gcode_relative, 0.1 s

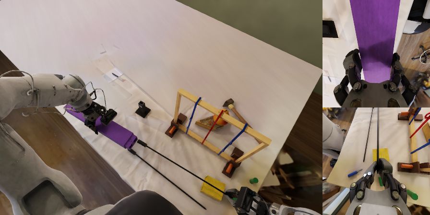R 383 -142 111, -16 81 -56, 98 19 0, 6. L 255 454 108, 5 -34 -94, -99 -17 0, 82. Camera 177 17 868, 38 33 -86, 66 -75 0

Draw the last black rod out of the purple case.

T1 G91 G1 X0.8 Y-2.4 Z-0.4 A-0.2 B-0.1 C-0.1 S0.0
T2 G91 G1 X0.5 Y-0.7 Z0.1 A-0.1 B-0.2 C-0.1 S42.2
